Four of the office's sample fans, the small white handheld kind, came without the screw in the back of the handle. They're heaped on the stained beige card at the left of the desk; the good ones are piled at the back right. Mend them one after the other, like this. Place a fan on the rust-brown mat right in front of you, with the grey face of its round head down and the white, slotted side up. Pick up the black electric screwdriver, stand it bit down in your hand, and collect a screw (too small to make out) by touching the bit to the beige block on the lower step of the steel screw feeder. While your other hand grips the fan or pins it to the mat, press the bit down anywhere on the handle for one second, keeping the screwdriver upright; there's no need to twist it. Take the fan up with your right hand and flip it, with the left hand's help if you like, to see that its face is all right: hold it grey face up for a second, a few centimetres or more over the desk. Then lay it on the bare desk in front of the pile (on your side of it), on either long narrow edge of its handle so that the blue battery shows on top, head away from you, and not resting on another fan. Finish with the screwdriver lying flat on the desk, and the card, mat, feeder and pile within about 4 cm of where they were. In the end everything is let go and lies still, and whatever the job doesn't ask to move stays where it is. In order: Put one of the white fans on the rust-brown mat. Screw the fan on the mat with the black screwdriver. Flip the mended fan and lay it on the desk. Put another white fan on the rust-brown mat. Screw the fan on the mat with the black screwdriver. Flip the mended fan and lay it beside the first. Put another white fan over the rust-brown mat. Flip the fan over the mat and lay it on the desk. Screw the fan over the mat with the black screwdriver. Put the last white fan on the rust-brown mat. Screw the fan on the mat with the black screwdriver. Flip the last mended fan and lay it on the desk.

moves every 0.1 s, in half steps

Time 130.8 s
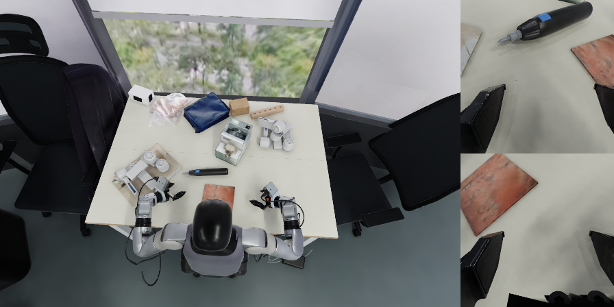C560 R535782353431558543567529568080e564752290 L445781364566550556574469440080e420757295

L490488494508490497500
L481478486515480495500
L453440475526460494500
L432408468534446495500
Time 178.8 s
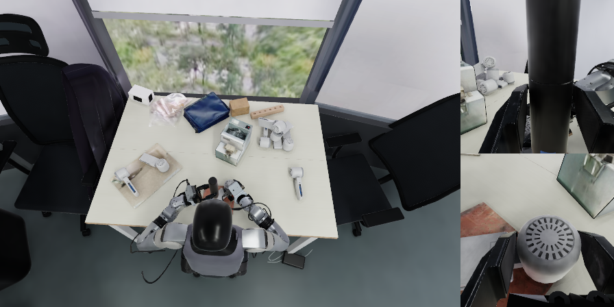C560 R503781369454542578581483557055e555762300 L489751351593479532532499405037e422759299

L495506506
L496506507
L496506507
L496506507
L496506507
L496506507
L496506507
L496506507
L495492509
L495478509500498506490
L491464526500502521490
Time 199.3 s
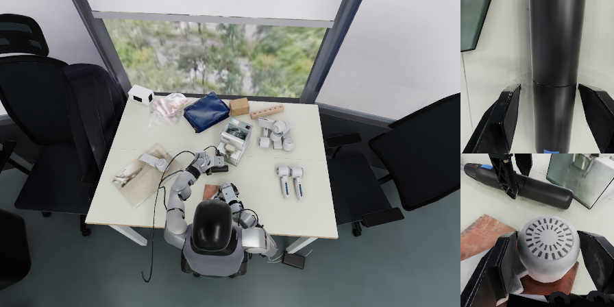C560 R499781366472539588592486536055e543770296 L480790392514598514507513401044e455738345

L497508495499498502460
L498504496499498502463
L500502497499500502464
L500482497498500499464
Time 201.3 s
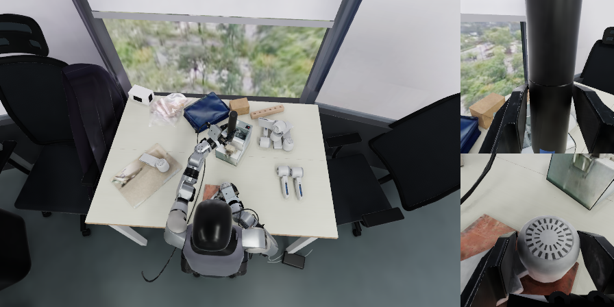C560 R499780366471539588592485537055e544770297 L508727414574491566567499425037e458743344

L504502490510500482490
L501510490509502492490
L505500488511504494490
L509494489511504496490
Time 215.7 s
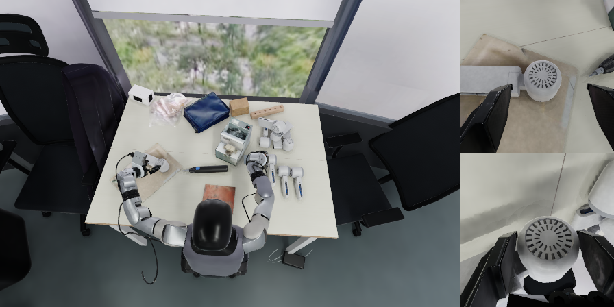C560 R553783402544580542499454589055e538738339 L416766389545560567588482457067e416741319

R500512497 L511526518502498501500
R501524496499502502490 L518548528
R502536494 L520564535502498504500
R504536493 L517562533
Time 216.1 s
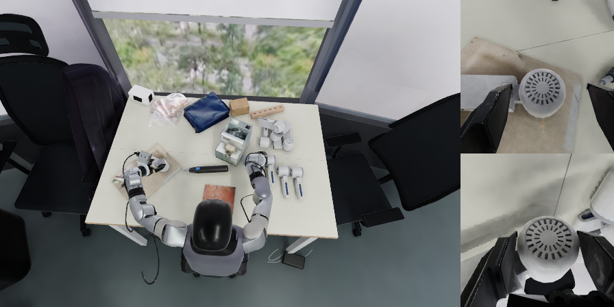C560 R553785402544579542499453588055e536739339 L420773394545557569588481457067e420744323

R507530492 L510556525
R502520494 L505540515
R502514494 L505530510
R502510494497502503514 L503520503
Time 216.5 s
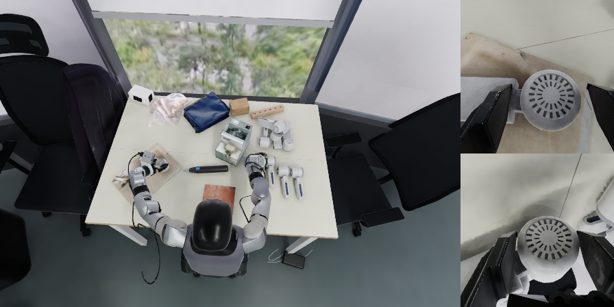C560 R553787402544579542499453588055e535740339 L421779397544558569589483458067e423745327

R501508493497502503512 L504512501
R492498491499502502509 L504508498
R483488486 L506506500
R473476479 L506506500499502502460
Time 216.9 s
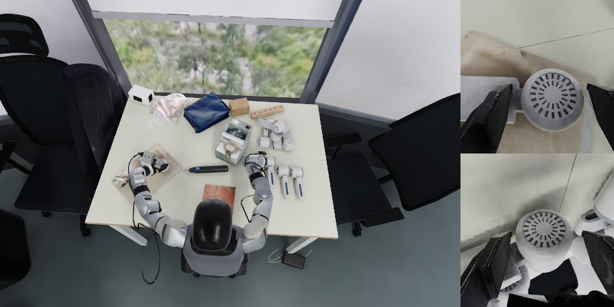C560 R552785401544579542501453588066e537739339 L421779397544558569589483458061e423745327

R467470474 L506508500499502502460
R470478480 L503504500497502503460
R479486487 L503502500497502503460
R491492495 L505482494499500502460
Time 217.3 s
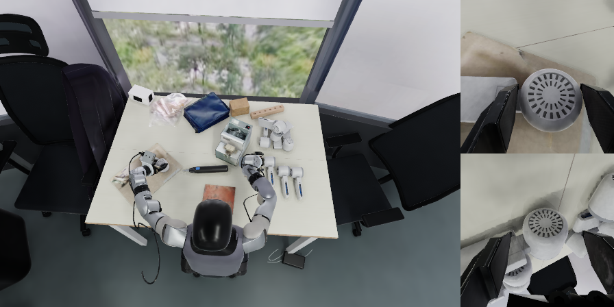C560 R547781398544580541500454589066e540738338 L421779397543559568589484457055e423745327

R500496497 L506462490
L522444484501502496490
L536430486505504494490
L565438474504506495490
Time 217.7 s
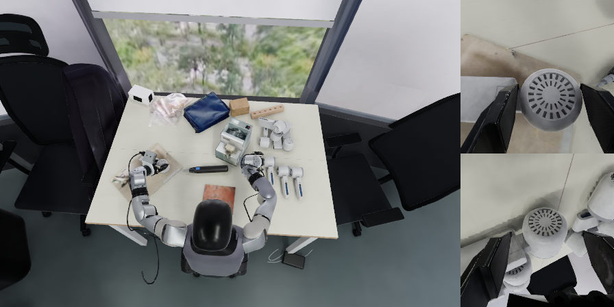C560 R547781398544580541500454589066e540738338 L424774393542562566589485457055e420746322

L587448464504508495490
L614454450503510497490
L626454445503510497490
R498500499501496508500 L623460443501508498490
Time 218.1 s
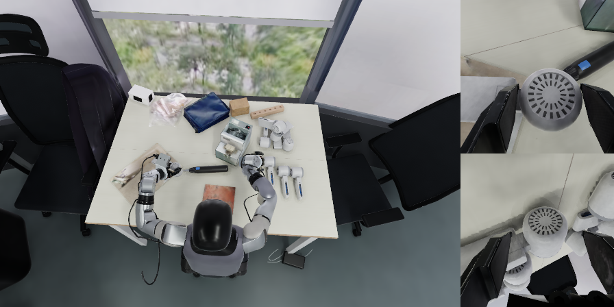C560 R548781398544580541500454589066e541738338 L441769386545562564587484454055e420750317

R500500497503492515500 L611470445500506503490
R494502489506482539500 L585480454
R484506481509472560500 L564486463
R471498467514468578500 L556494466497502500490
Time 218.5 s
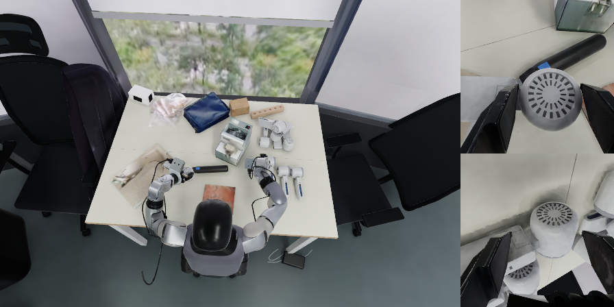C560 R551782394522586546504452587066e552738330 L458765378543564564588488454055e427757321

R453490460518466592500 L566492467497506497490
R441478443520476599500 L575494465497506495490
R436468434520486602500 L582500460497506495490
R428456422520502602500 L592502458497504492490e498498499
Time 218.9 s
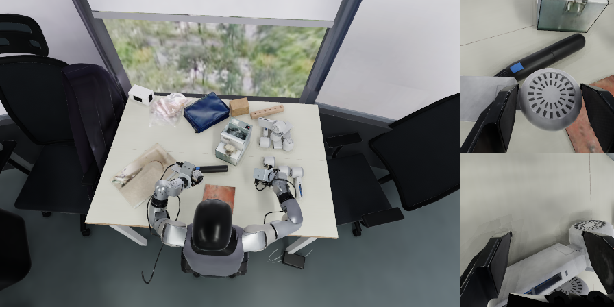C560 R545784381471580552524454585066e565741313 L469765374543564564588488453055e430759322

R426446418519516601500 L599506456497502495490e503500503
R425438422515530592500 L611518451497500492490
R424430432513538586500e505514396 L626526445498500490490
R434434448509538569500e497518415 L620530450502498491490
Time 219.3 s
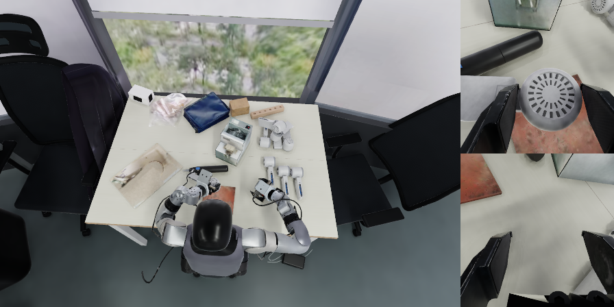C560 R533779365447555564561472574066e569742294 L490768365546562563587484453055e437762322

R448438463507538556500 L602534461505492497490e578542483
R466456478504526535500 L579532470505492497490e561532476
R479474485499516523500 L564528478505494497490
R491488492498508511500 L540520487504496498490
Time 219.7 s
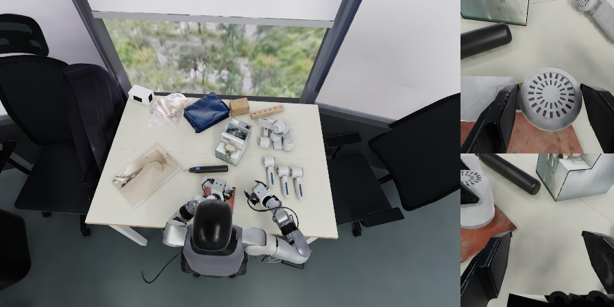C560 R527772362447543573575483564066e568744287 L502773360544560567589484457055e448768319

R497498492498504506500 L522510493
R498502493 L510504495
R499504492 L508500494
R501504493 L507500495
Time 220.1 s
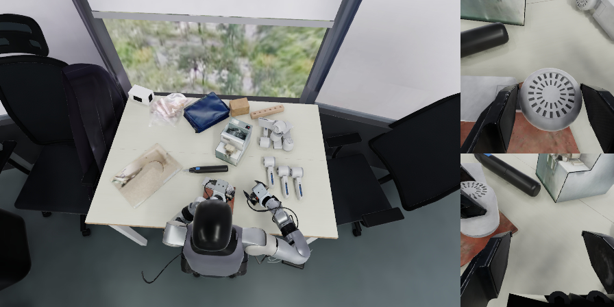C560 R527771362448542574576483563066e568744286 L504774360542559568589486457055e449769318

R500504494 L507500495
L507500495
L505500497
L504500498
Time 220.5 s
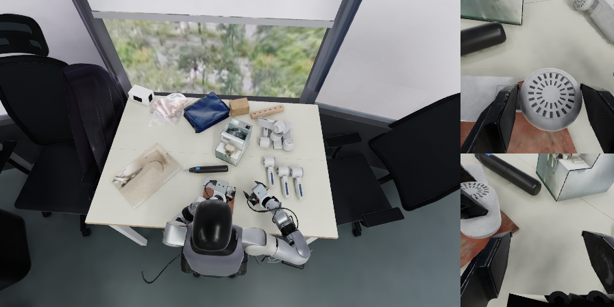C560 R527772361447542574576485563066e568744286 L504774360543559568589485457055e449769318

hold
hold
hold
L498506499500500497490
L498512499
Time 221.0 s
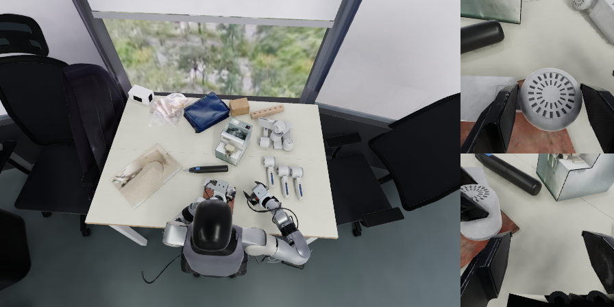C560 R527772361447542574576485563066e567744286 L504775359544559567589483457055e449769317

L498520499503498497490
L500522500
L497520500
L499512502
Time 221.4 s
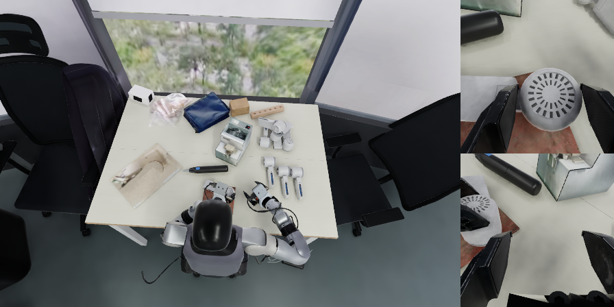C560 R527772361447542574576485563066e567744286 L504779359544558568589483457055e447770314

L499506502501500498514
L499504502501500498514
L497496500500500500512
L497490497
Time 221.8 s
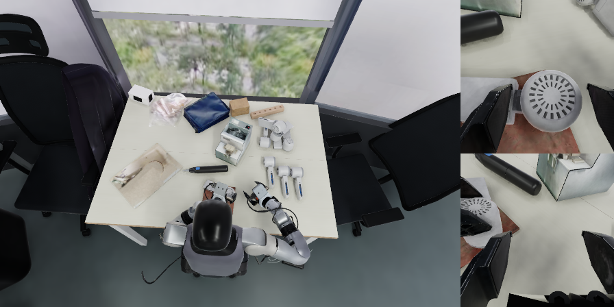C560 R527772361447542574576485563066e567744286 L504779359544557569589483458067e447770314

L494464495502506501500
L495442490501512498500
L486446501505534507500
L478462513505552515500
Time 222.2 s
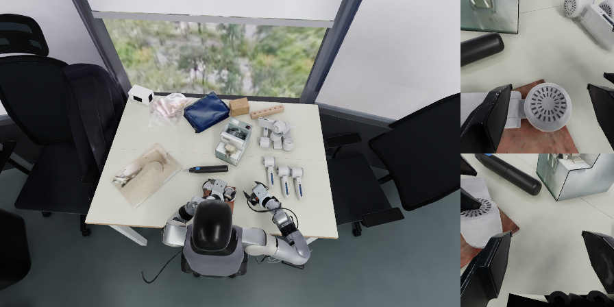C560 R527772361447542574576485563066e567744286 L503770360551556566584487447067e445766321

L466488537502560531500
L461508551499560541500
R483498498496504505500 L453522560494550547500
R466496497493508508500 L445528566492538552500
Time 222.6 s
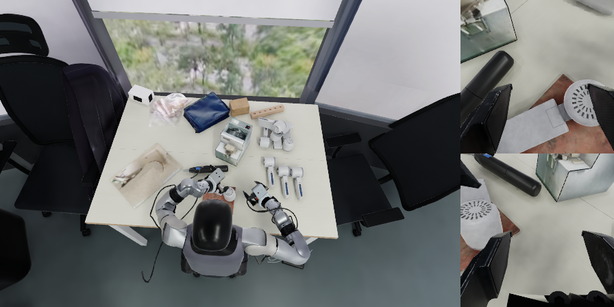C560 R526771362448542575578486562066e567746287 L497770369557568546559505420067e437751334

R430496492491512511500 L444530565491530553500
R406500490490514512500 L442530564490526552500
R400516478489514504500 L441526563488524551484
R412534467490512494500 L439522564488526551484
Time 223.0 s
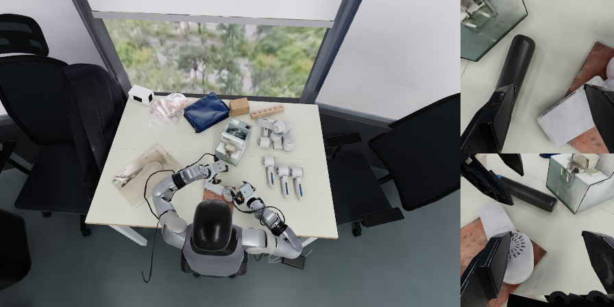C560 R511770361453541578584493554066e563754293 L490774378541586531537515408057e438735342

R441536467494508489500 L436516561488528551491
R463526476496504489500 L433510559488528548500
R485514487499502492500 L438502550489528541500
R491506492 L442492545491526535500
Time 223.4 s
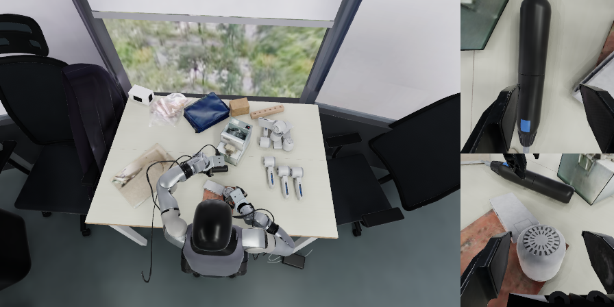C560 R504774357458545579585491551066e559759295 L482777386520597516513513402052e445725346

R495502496e509490508 L457486534496516523500
R497500497e511488509 L471484528500508513500
R494500498 L485482521
R496502499 L493480518506498500500
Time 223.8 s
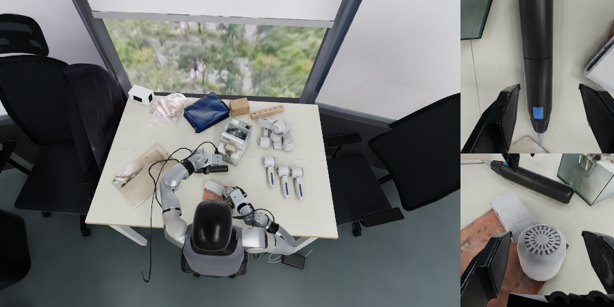C560 R504774357458545579585490551066e560758296 L477778388513599511504510401052e448724347

L496480517507496498500
L497480516507496498500
L497480516507494498500
L497480516507494498500
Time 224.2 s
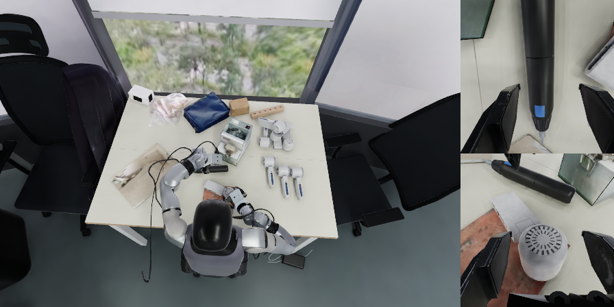C560 R504774357457545579585490552066e560758296 L477777388513599511504511401052e448723347

L497484513504494498500
L499490510
L500494506
hold
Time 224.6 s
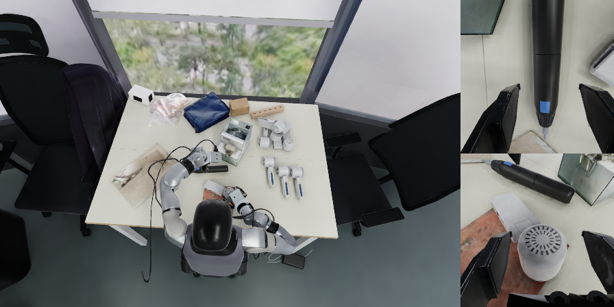C560 R504774357457545579585490552066e560758297 L477776390513598513506513401052e448723347

hold
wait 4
R499504502497502497500 L502516501
R497508503491504495500 L505532504
R495518503484508491500 L506558508
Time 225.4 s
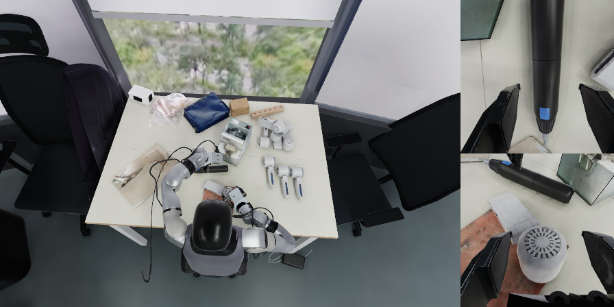C560 R504774358460547578586490550066e559759299 L478779390513598513506512401052e450725347

R495528503478510492500 L504570511
R497532503482508493500 L501564511
R500534503487506494500 L498550511
R499530504494502495500 L495534509
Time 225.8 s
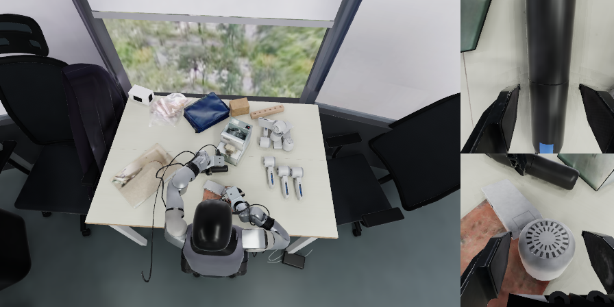C560 R503779359465556575588491547066e555762302 L480789391514598513506512401052e455731347

R498524506 L493524505
R498516506 L492514501
R497510503 L491510498
R497506500e506494502 L493510496
